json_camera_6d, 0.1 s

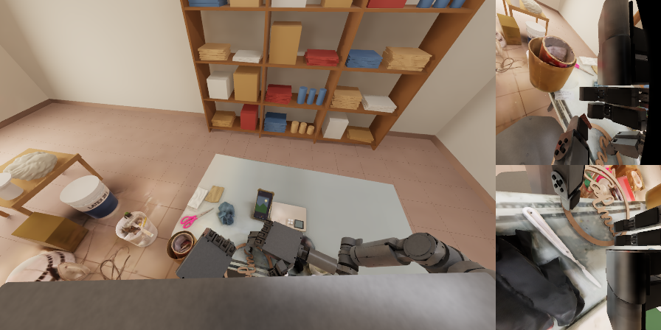R 74 393 699, -11 78 61, 31 61 -72, 91, tips -105 -30 155, -156 -124 149, -136 -147 147, -51 -80 43, -34 -101 43. L -123 348 641, -30 37 88, -10 -93 36, 13, tips -108 64 135, -105 82 127, -75 91 131, -47 84 41, -28 103 40. Base. Camera 807, -1 -68 -74
{"right": {"position": [0.074, 0.393, 0.699], "rotation": [0.943, -0.113, 0.313, 0.315, 0.613, -0.725], "gripper": 0.091, "thumb": [-0.105, -0.030, 0.155], "index": [-0.156, -0.124, 0.149], "middle": [-0.136, -0.147, 0.147], "ring": [-0.051, -0.080, 0.043], "little": [-0.034, -0.101, 0.043]}, "left": {"position": [-0.123, 0.348, 0.641], "rotation": [-0.947, -0.018, -0.321, -0.104, -0.928, 0.358], "gripper": 0.013, "thumb": [-0.108, 0.064, 0.135], "index": [-0.105, 0.082, 0.127], "middle": [-0.075, 0.091, 0.131], "ring": [-0.047, 0.084, 0.041], "little": [-0.028, 0.103, 0.040]}, "base": [0.000, 0.000, 0.000]}

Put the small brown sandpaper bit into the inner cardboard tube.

{"right": {"position": [0.074, 0.392, 0.703], "rotation": [0.934, -0.138, 0.330, 0.343, 0.607, -0.716], "gripper": 0.089, "thumb": [-0.105, -0.030, 0.155], "index": [-0.156, -0.124, 0.149], "middle": [-0.137, -0.147, 0.146], "ring": [-0.051, -0.080, 0.042], "little": [-0.034, -0.101, 0.043]}, "left": {"position": [-0.122, 0.340, 0.634], "rotation": [-0.947, -0.017, -0.320, -0.104, -0.928, 0.358], "gripper": 0.011, "thumb": [-0.108, 0.064, 0.135], "index": [-0.105, 0.083, 0.127], "middle": [-0.075, 0.091, 0.131], "ring": [-0.047, 0.084, 0.040], "little": [-0.029, 0.104, 0.040]}, "base": [0.000, 0.000, -0.001]}
